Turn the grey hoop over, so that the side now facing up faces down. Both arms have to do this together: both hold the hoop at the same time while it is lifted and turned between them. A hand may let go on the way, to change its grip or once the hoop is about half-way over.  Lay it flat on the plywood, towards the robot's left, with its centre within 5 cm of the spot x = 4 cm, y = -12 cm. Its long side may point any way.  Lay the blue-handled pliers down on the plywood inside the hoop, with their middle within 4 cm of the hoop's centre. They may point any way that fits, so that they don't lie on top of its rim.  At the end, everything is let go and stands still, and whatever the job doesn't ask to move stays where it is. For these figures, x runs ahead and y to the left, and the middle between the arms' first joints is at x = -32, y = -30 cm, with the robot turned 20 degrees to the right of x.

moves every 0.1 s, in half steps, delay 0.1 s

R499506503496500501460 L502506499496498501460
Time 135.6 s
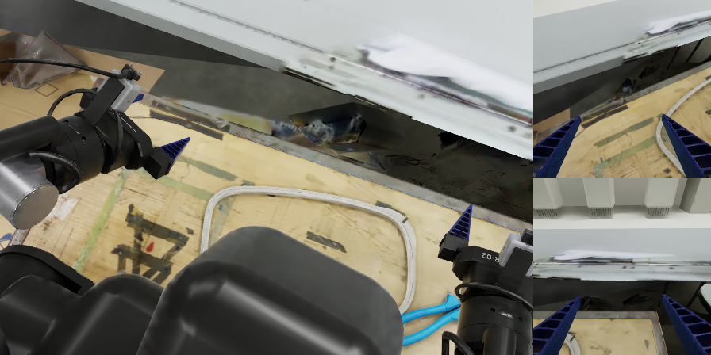C568 R590725326530527591595501469104e552716200 L464724366558556559572500430103e390700273

R498512505492498501460 L503514497493496503460
R492524512484496504460 L507528491484492508460
R487540516474496505475 L510540488478488510475
R482548520468494506488 L517546483473486512488
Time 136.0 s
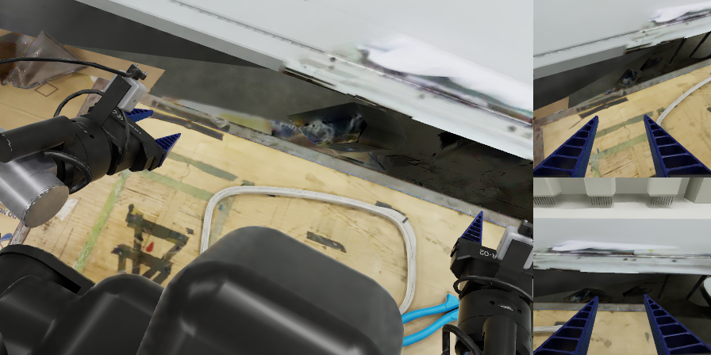C568 R589730327528537589595500470054e555717204 L464729365552564557576497435054e392702277

R479554518462494508500 L517554477467482514500
R477556513460494508500 L517554472470482516500
R476554509460492508500e547494574 L516554468468484516500
R474552503460492506500e542490574 L516552462467484514500
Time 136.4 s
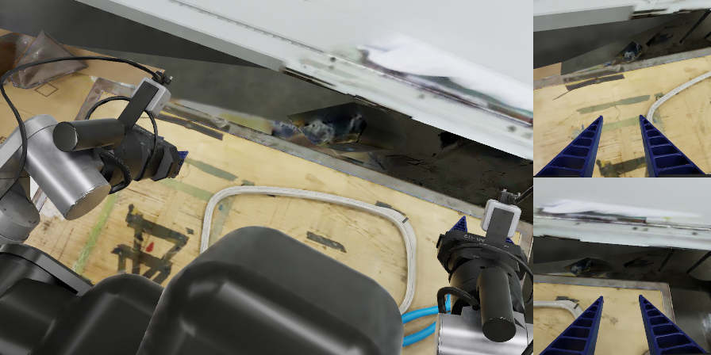C568 R584744330520565573597498475047e563717220 L467743358534583544586491450047e399706291

R475548501460494506500 L514550463468482516500
R471546496460494508500 L517550455467482514500e533500560
R471544492460494508500 L519546454467482514500e529494560
R469540486460492506500 L513544450466482517500
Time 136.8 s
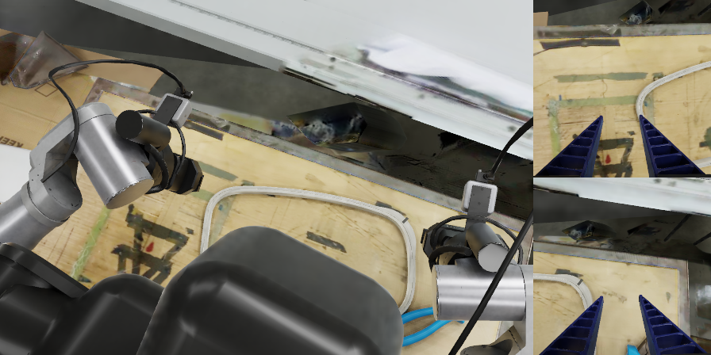C568 R578755328513585551598496480047e568715235 L469753349519595525593491466047e407708302

R468534482460492506500 L517540449468482516500
R467530480459494509500e525466567 L522536445468482516500e526478563
R468526478459494509500e527460567 L520534444466482517500e520466570
R476518475459492505500 L515528454471484515500
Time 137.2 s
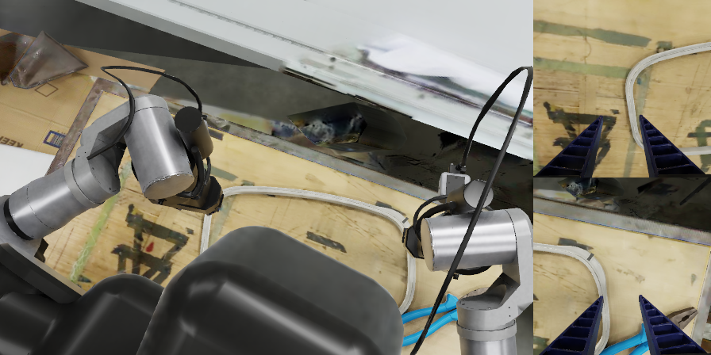C568 R571761324506596526599498486047e571710248 L473760339507600505598494480047e413707312

R469516473460494506500 L516524458475486514500
R471510479464494507500 L513516467482492509500e519486529
R482506481469496503500 L508510482489496506500
R493502486479498501500 L500504494495496504500
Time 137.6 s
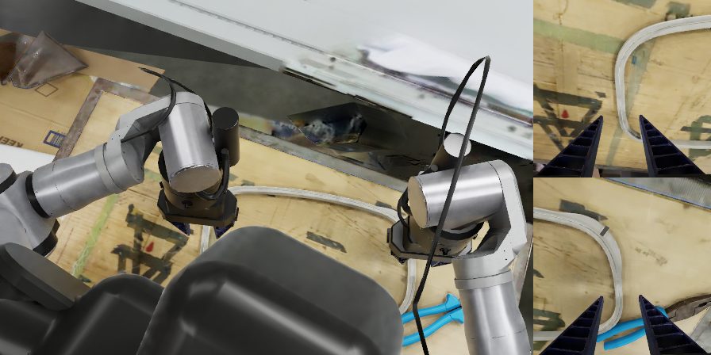C568 R564764318500600499600500491047e573703260 L476764331500599489599499489047e418704319

R497500491487498500500 L500502496e492478520
Le490476519
Re510490503 L497500503
Re509492501
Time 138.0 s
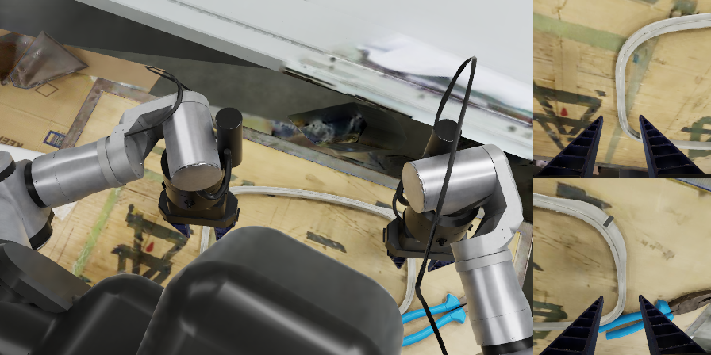C568 R563765317499600491600500492047e574698265 L476765330499599488600500490047e417701322

hold
hold
hold
R501512502500500500487 L501512502500500500487
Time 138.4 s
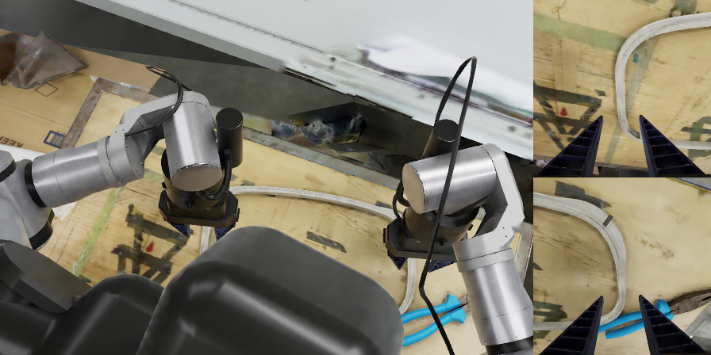C568 R563765316499600491600500492047e575698265 L476764330499599488600500490047e417701322

R500520504500500500487 L501520504500500500487
R499522503500500500493 L499522503500500500493e492482514
R500512500e518484502 L497514499e489472521
R499510498e522478502 L495510504
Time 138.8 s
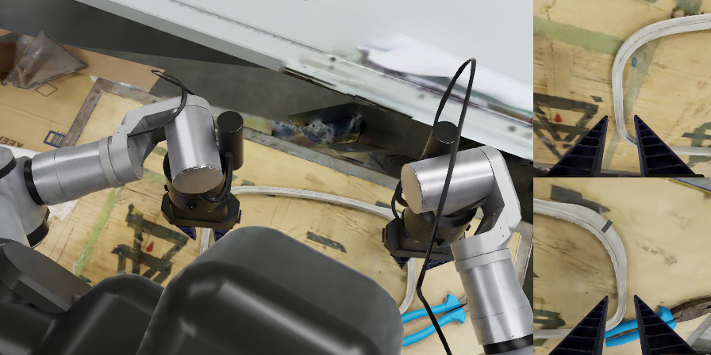C568 R563768317498600491600501491034e575697265 L476768330499599488600500491035e416699323

R507510502 L501510502
R500512500 L499510503
R500510500 L500510500e496478517
R500508500e512484504 L500510500e497474520
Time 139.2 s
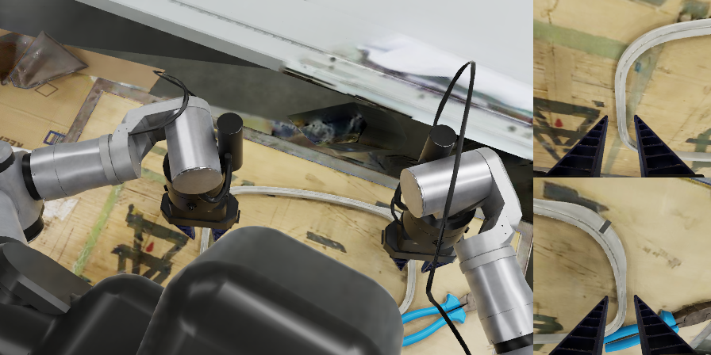C568 R563770317499600491600500491034e577695266 L476770331499599488600500491035e416697325

R500508500500498500492e515480505 L497508503501502502491
R506508500501498497492 L500508500500502500491
R502506499499500498469 L500506500500500500469
R500502500500500500473 L500504500500500500473
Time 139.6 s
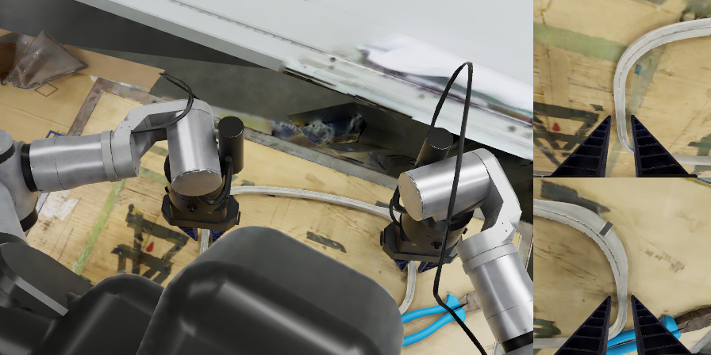C568 R563771317499600491600500492020e579693266 L476771331499599488599500490020e416695327

R500500500500500500487 L500502500500500500488
R498500501500500500492 L502502499500500500492
R498500501500500500492 L502502499500500500492
R498500501500500500492 L500502500500500500491e500494504
Le498494505
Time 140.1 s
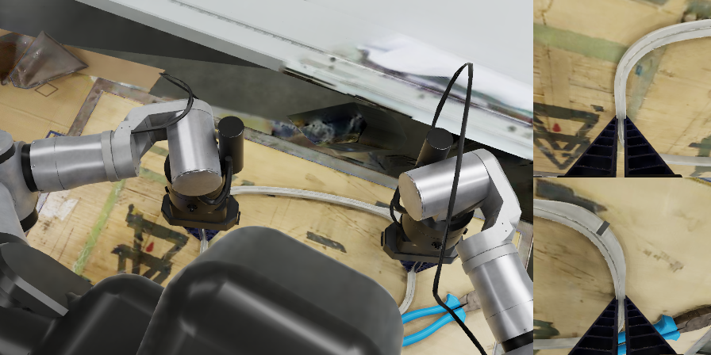C568 R564772317499600491600500491009e579693266 L476771331498599488600500490009e416695327

hold
hold
hold
R500490504503502501492 L503490509502502499491
R503478507504504500491 L507480519504504499491
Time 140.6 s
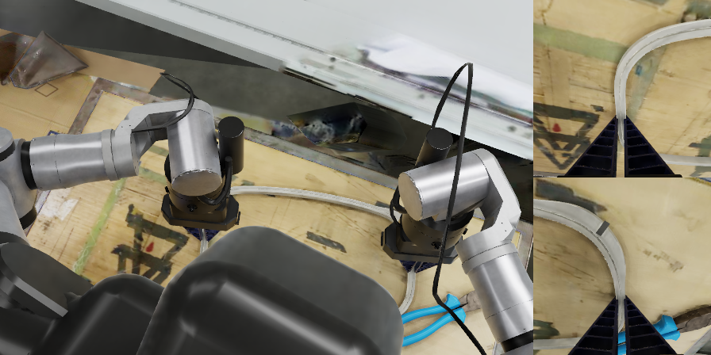C568 R564771317500600491600500491009e580693266 L476771332498599488599501490009e416693328

R507460525516508498492 L517462551516510496491
R511450541528512496491 L523452579528514494491
R511450552536512493491e541476474 L526448593537514490491e497458527
R509452554540512492491e539478473 L524452593539514490491e491458521
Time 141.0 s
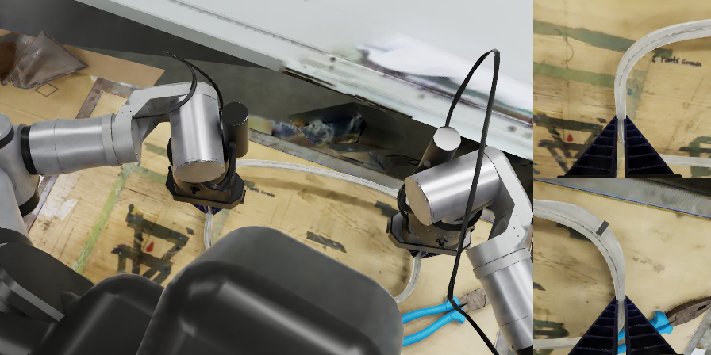C568 R566763323502600506599499483009e583692263 L479764344501600503599500483009e416689331

R508452550540510487491 L522454588540516487491
R503456544542510487491 L520456582540516487491
R500458540542510487491 L516458573540514487491
R499460537540508487491 L514460565539512485491
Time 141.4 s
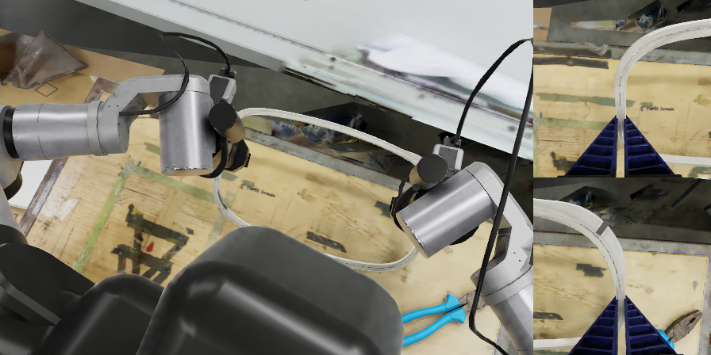C568 R568752336515591538596496471009e589691257 L484752365513592536596498471009e412682333

R497462531539506485491 L512462555539510485491
R495464527539506485491 L511464552539510483491
R493468522537506484491 L508466544537510484491
R492468520537506484491 L506468538537508484491e464514466
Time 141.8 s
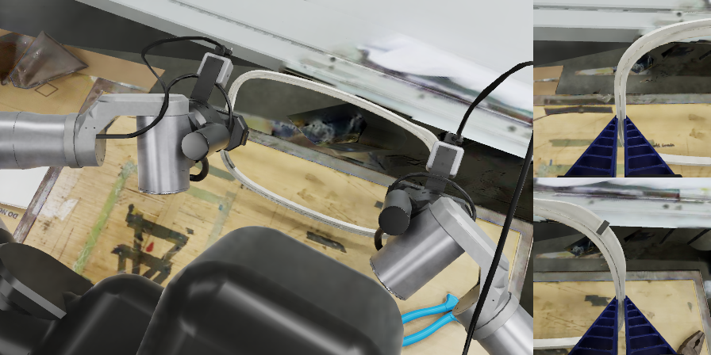C568 R568744343528573562593494464009e588694252 L486744378526575560593496464009e405681329

R491470516539504483491 L504470533536508482491e466522459
R490474512538504482491 L502474529536506482491
R491476510536504482491 L500478523536504482491
R492478507534502483491 L501480519535504480491
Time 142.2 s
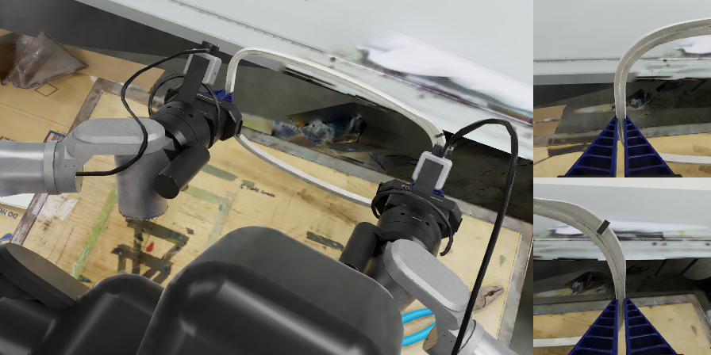C568 R567737347539550577591494459009e585700248 L487737385537554576591496459009e399685322

R492482507536502482491 L499482515535504480491
R491486505535502480491e469534475 L499484513536504482491
R493490503532500482491 L499490509532502484491
R494492502530500483491 L500492504530502483491
